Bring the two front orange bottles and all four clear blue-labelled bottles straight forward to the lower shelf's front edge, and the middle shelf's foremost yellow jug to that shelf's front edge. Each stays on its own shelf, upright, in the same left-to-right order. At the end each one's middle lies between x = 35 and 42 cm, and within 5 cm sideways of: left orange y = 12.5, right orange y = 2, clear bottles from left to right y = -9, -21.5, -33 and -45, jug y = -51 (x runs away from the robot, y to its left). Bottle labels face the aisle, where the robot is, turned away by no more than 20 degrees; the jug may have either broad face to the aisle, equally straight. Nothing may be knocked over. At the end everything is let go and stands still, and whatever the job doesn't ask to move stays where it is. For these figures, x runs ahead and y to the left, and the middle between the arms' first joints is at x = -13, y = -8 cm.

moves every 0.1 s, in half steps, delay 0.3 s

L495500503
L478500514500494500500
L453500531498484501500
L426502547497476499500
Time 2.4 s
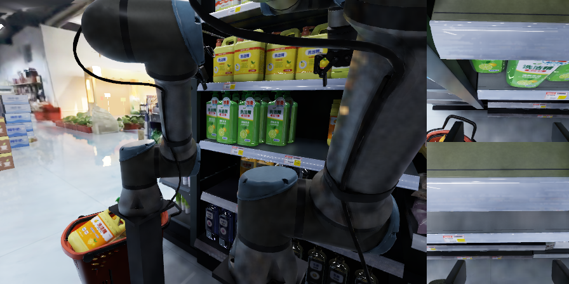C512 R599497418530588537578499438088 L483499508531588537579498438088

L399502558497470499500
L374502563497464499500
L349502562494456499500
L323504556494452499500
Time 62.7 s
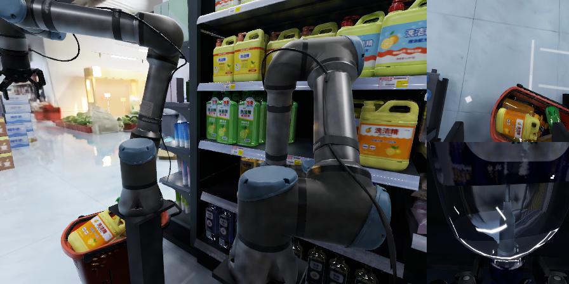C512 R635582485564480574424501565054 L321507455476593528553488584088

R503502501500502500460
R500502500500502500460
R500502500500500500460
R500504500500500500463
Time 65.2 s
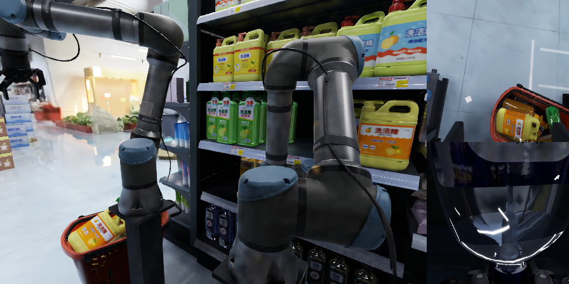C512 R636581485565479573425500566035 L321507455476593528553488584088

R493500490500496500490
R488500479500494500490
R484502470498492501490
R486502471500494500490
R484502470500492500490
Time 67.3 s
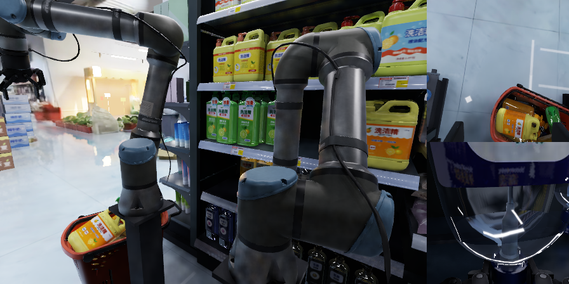C512 R623582463548479585413501549035 L321507455476593528553488584088

R491500479500494500490
R493500486
R493502486
R493504486498498501490
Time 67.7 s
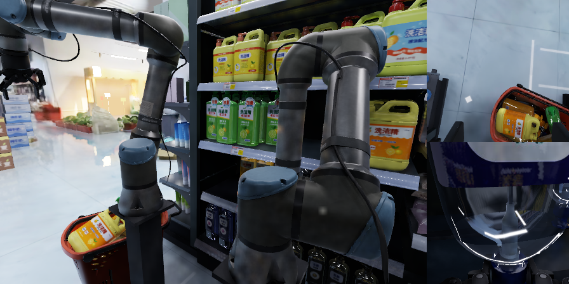C512 R621582459545479587412501547035 L321507455476593528553488584088

R493504486
R493504486498496501490
R494502487
R494502487500496500490
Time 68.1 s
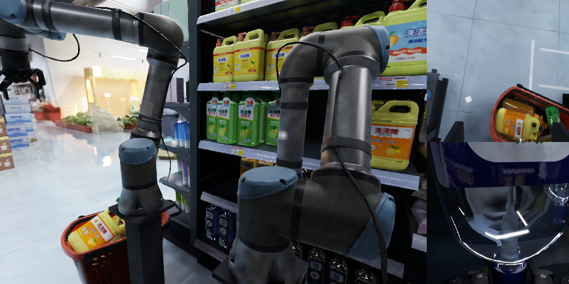C512 R620582457544480588411501545035 L321507455476593528553488584088

R495502489
R495504489
R496504491500498500490
R496504493
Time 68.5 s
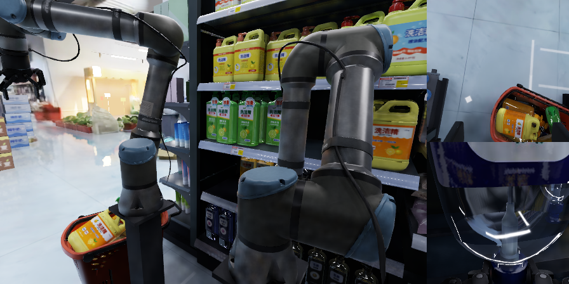C512 R619582455542479588410501543035 L321507455476593528553488584088

R497504492
R496502493
R496504493498498501490
R496504493
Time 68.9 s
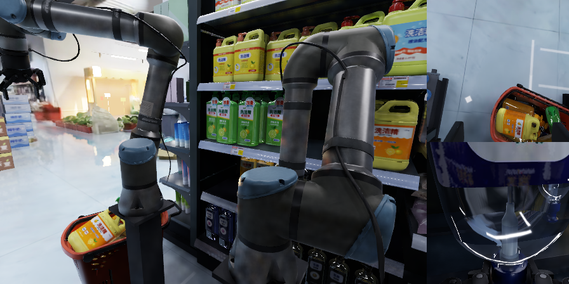C512 R618582454541479589409501542035 L321507455476593528553488584088

R497502492
R497502492501498502490
R497502492
R497502495
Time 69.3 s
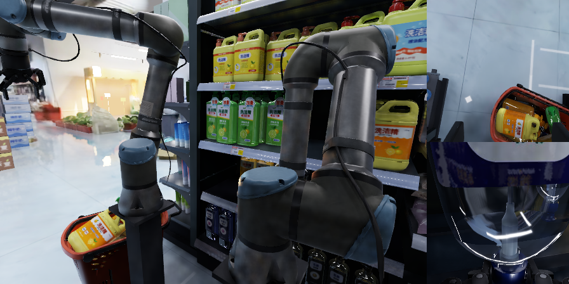C512 R618582453540479589409501541035 L321507455476593528553488584088

R498502494
R497504492
R497504492500498500490
R497504495
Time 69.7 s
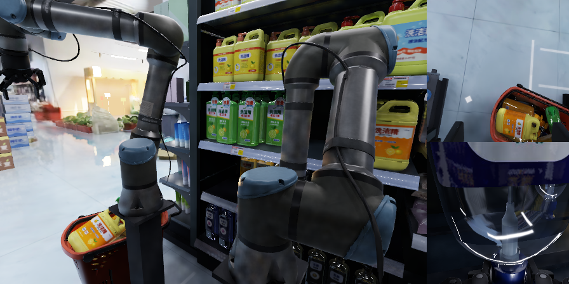C512 R617582452540479589409500541035 L321507455476593528553488584088

R498502497
hold
hold
hold
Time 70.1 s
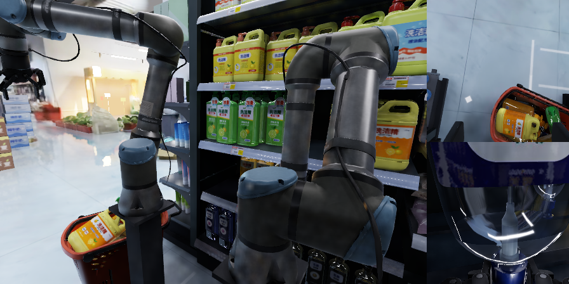C512 R617582451539479590408500540035 L321507455476593528553488584088

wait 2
R500502500500500500519
R501500502500500500519
R498500497500512500519
R496500493498524501514
R492500491500532500500
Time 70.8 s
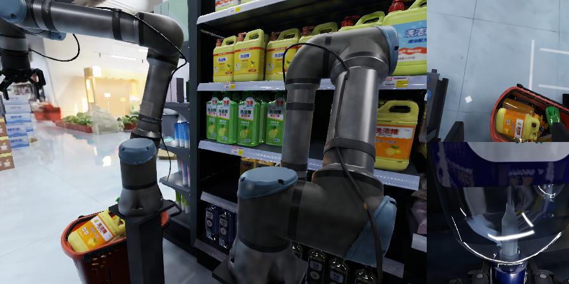C512 R617582451540479589409500541047 L321507455476593528553488584088

R493500493500530500500
R491500494499530498500
R491500494497530499500
R491502497500530500500
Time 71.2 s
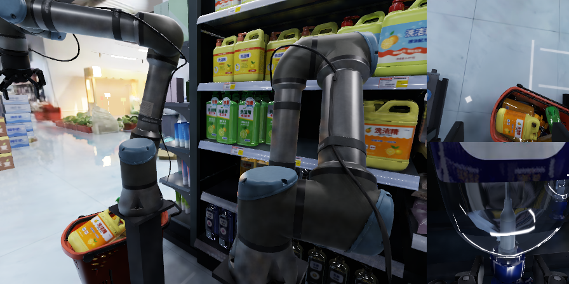C512 R616582450553479582416500555054 L321507455476593528553488584088

R489502498500530500500
R487502499500532500500
R486502497499534498500
R485502503502536499500
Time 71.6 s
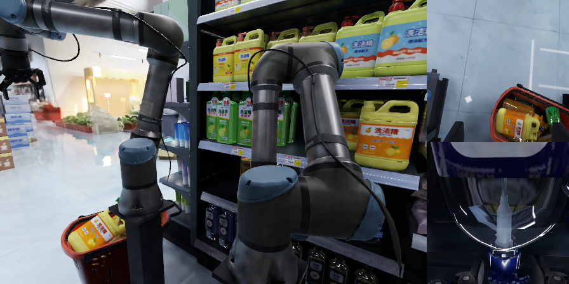C512 R614582449568479570428500570054 L321507455476593528553488584088

R483504504501536497500
R485502510502530499500
R487504509501524497500
R487502513501520497500
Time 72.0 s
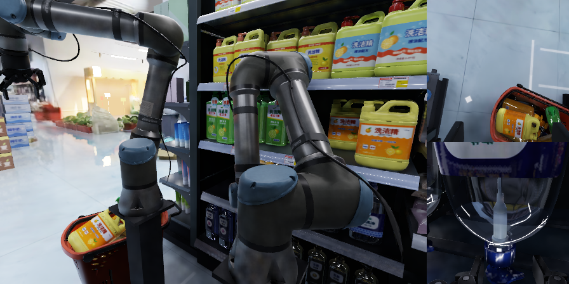C512 R612582449582478552446500584054 L321507455476593528553488584088

R487504516501520497500
R488502522501516497500
R488504525501512497500
R492502520501508497500
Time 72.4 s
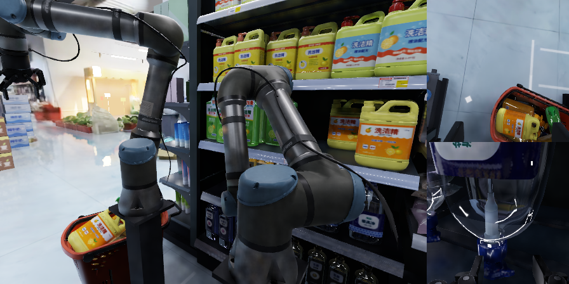C512 R609582452589476538460500592054 L321507455476593528553488584088

R493502522501502497500
R494502528
R493500533
R497500524502498499500
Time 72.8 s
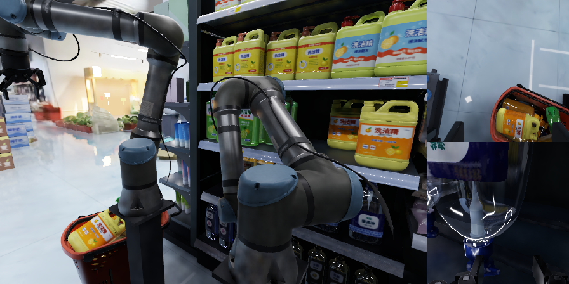C512 R607582455590474534465501594054 L321507455476593528553488584088

R498498523502494499500
R498500526502490499500
R498498530502490499500
R499500532502488499500
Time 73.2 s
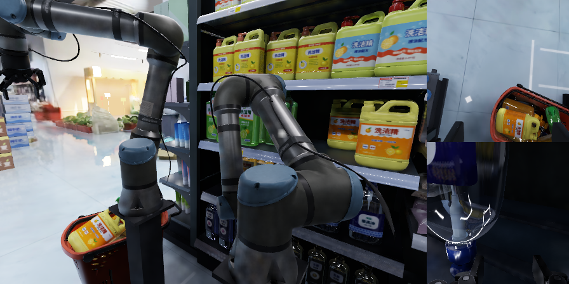C512 R606583460589473536462501593054 L321507455476593528553488584088

R501498533502488499500
R499498532502486499500
R497498531501486497500
R498500533501484497500
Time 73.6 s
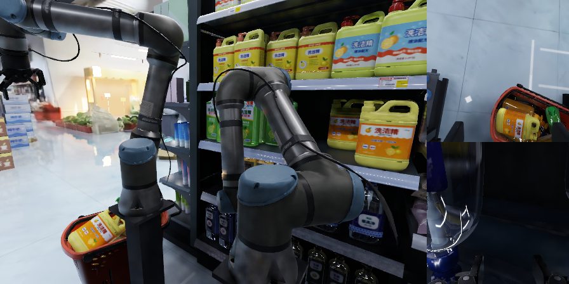C512 R606583466586473543455500589054 L321507455476593528553488584088

R497500536502484499500
R498498530502486499500
R497498528502486499500
R497500531502486499500
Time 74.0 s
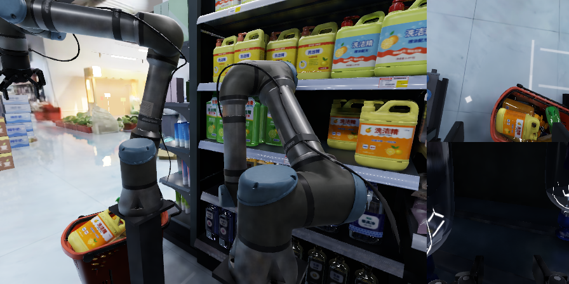C512 R605583472580472552446501584054 L321507455476593528553488584088

R496500534502484499500
R495500535502484499500
R495500532503484498500
R497500521502490499500
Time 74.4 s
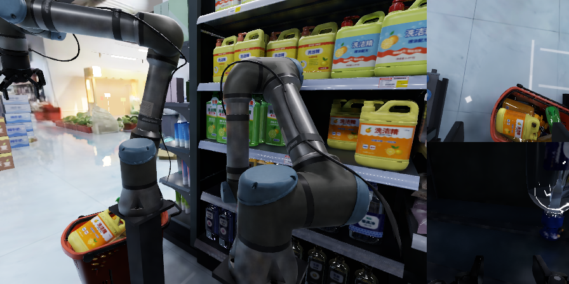C512 R604583478575471559438501578054 L321507455476593528553488584088

R497500521502492499500
R497500524502492499500
R496498529503490498500
R498500526501490497500
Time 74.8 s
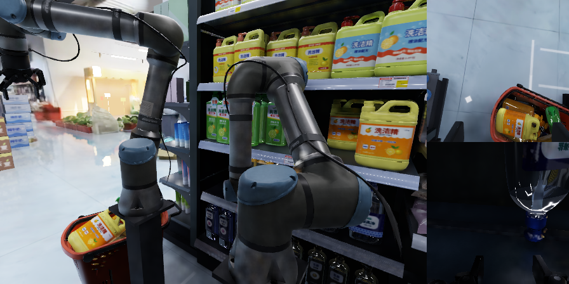C512 R604583482571470564433501574054 L321507455476593528553488584088

R498502523502492499500
R499500520502494499500
R498500518502494499500
R499500513
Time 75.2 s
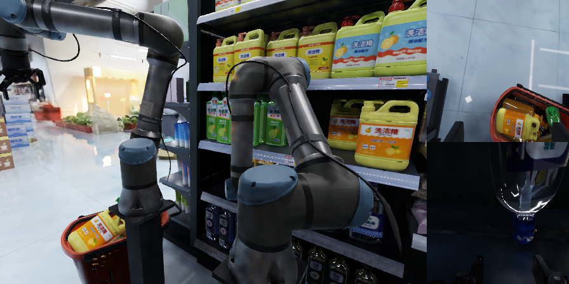C512 R603583487566468568429500570054 L321507455476593528553488584088

R499500513
R501500512
R500500514500498500500
R501498512
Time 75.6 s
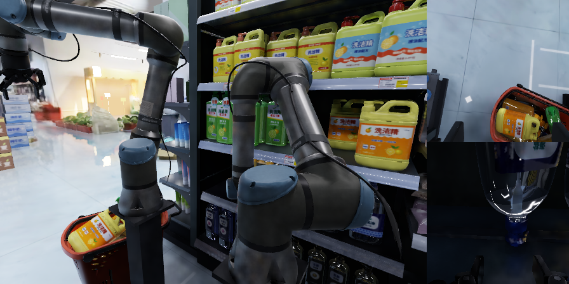C512 R602583490564468569427500568054 L321507455476593528553488584088

R501498512
R502496511502498499500
R502498511
R501498509
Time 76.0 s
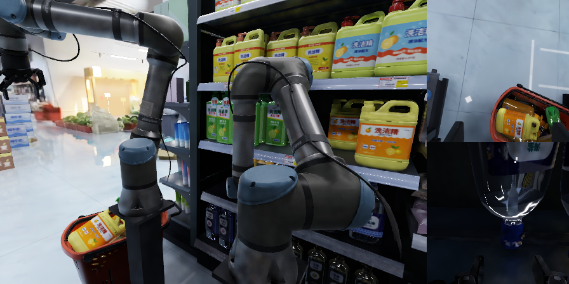C512 R602583491564468570426500567054 L321507455476593528553488584088

R500500507
R502500506
R502500506
R500498507
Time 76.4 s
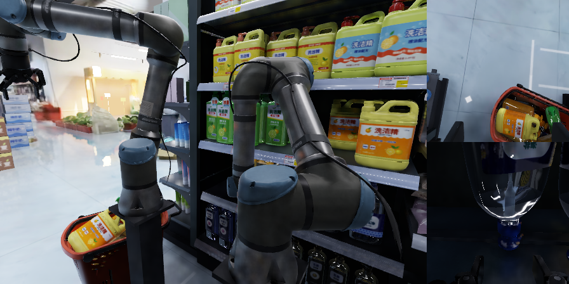C512 R602582493563467571425500567054 L321507455476593528553488584088

R500498507
R500498507
R500498507502498499500
R502498506
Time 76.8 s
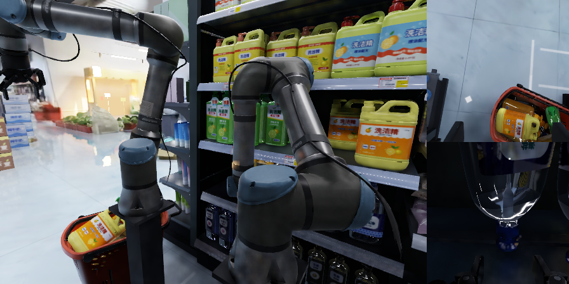C512 R602582494563467571425500567054 L321507455476593528553488584088

R502500506
R502500506
R502502506
R501500504
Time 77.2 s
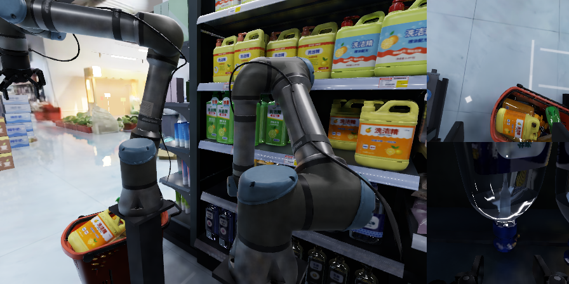C512 R602582495562466571425500566054 L321507455476593528553488584088

hold
hold
hold
hold
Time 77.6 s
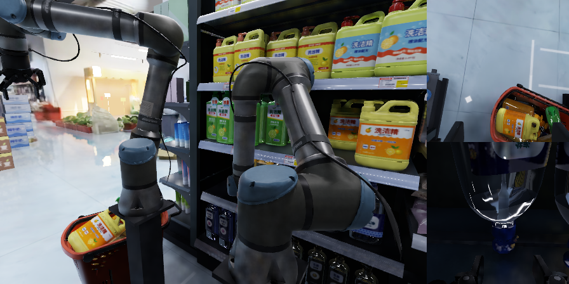C512 R602582496562466571425500566054 L321507455476593528553488584088

R508500509
R517500518500504500500
R523500523
R523500523500506500500
R523502520
R517502518500504500500
R516502513
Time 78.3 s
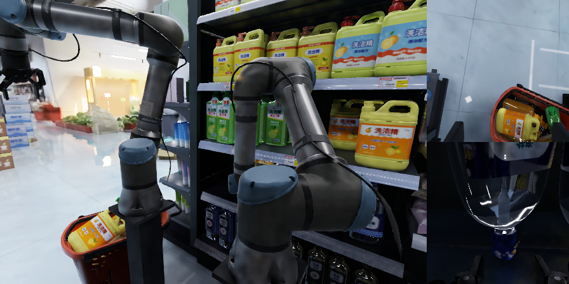C512 R606582500564466569426500568054 L321507455476593528553488584088

R514502514
R517502515
R514502514
R512502511
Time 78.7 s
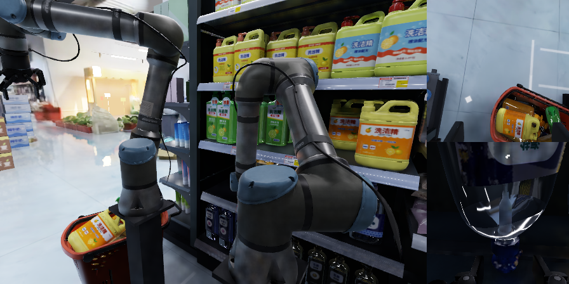C512 R609582503565466568427500569054 L321507455476593528553488584088

R511502509500502500500
R511502509
R511502509
R510502508
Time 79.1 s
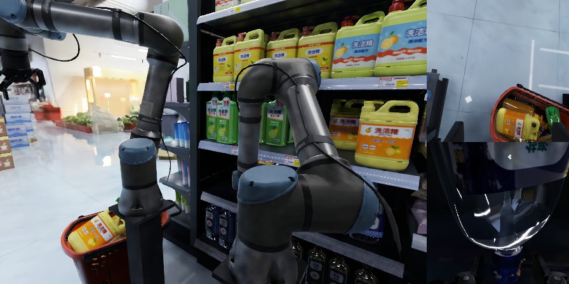C512 R611582505565466568428500569054 L321507455476593528553488584088

R507502507
R507502507
R506502506
R506502506
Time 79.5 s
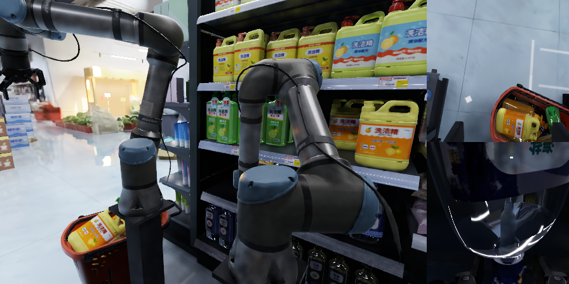C512 R613582507565466568428500569054 L321507455476593528553488584088

R505502504
R505502504
R505502504
R505502504
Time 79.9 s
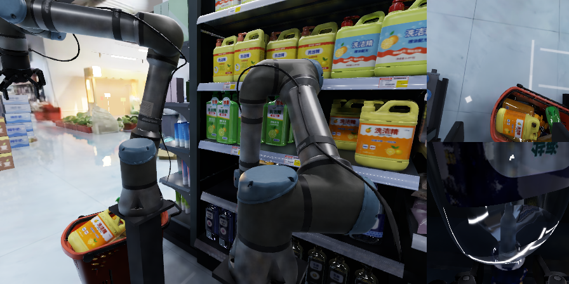C512 R614582508565466568428500569054 L321507455476593528553488584088

R505502504
R505502504
R502502503
R501502502500500500460
